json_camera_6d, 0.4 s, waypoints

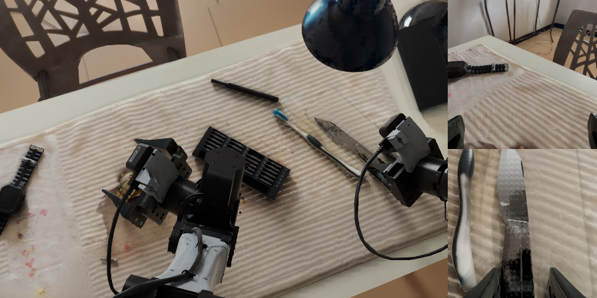R 273 21 843, -47 -19 86, 71 -66 24, 38. L -156 32 772, -85 -38 36, 48 -84 25, 92. Camera 824, 0 -32 -95
{"right": {"position": [0.273, 0.021, 0.843], "rotation": [-0.523, -0.725, -0.447, 0.711, -0.661, 0.240], "gripper": 0.038}, "left": {"position": [-0.156, 0.032, 0.772], "rotation": [-0.206, -0.389, -0.898, 0.481, -0.839, 0.253], "gripper": 0.092}}

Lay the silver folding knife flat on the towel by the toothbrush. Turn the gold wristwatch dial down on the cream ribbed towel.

{"right": {"position": [0.268, 0.020, 0.844], "rotation": [-0.534, -0.709, -0.461, 0.700, -0.676, 0.230], "gripper": 0.038}, "left": {"position": [-0.161, 0.053, 0.761], "rotation": [-0.464, -0.440, -0.769, 0.424, -0.872, 0.243], "gripper": 0.093}}
